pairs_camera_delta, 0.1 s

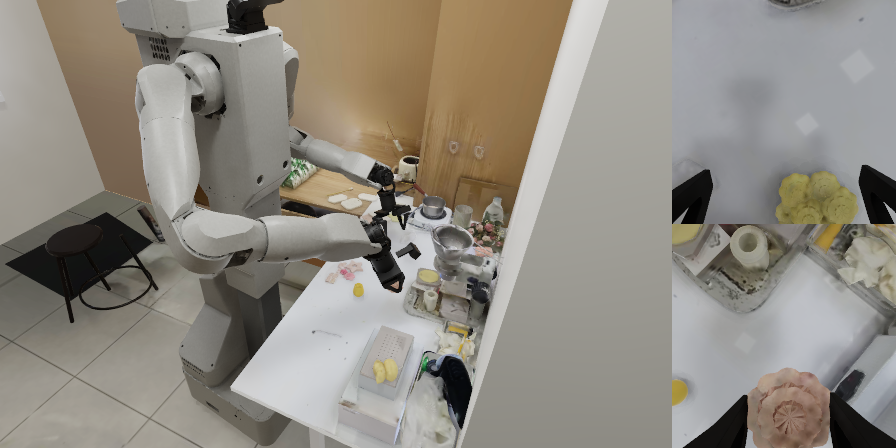R 171 176 1201, 40 68 61, 25 57 -79, 47. L 223 26 1570, 23 95 21, -84 31 -44, 89. Base. Camera 1026, 0 -83 -56

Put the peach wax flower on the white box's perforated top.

R: position x=+1 y=+10 z=-32 rotation rx=-0.8 ry=+0.8 rz=+0.1 grip=-3 | L: position x=-19 y=-8 z=+16 rotation rx=+0.6 ry=-0.3 rz=+0.1 grip=+1 | base forward=+0 left=+0 turn_left=+0.0
